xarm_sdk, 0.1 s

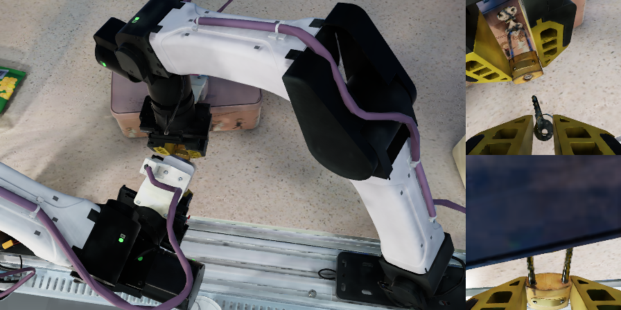R 152 51 63, -17 -4 -99, 1 -100 4, 28. L 87 51 70, 80 -17 -58, -29 -95 -13, 14. Camera -135 -67 712, 41 5 -91, 13 -99 0
right.set_servo_cartesian([152.5, 51.2, 62.8, 177.5, 9.5, -0.1])
right.set_gripper_position(260)
left.set_servo_cartesian([86.7, 51.0, 69.6, -167.8, -53.6, -26.9])
left.set_gripper_position(125)

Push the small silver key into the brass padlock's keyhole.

right.set_servo_cartesian([152.4, 51.1, 62.8, 177.4, 9.5, -0.1])
right.set_gripper_position(92)
left.set_servo_cartesian([87.9, 51.0, 71.5, -167.6, -54.2, -27.1])
left.set_gripper_position(62)
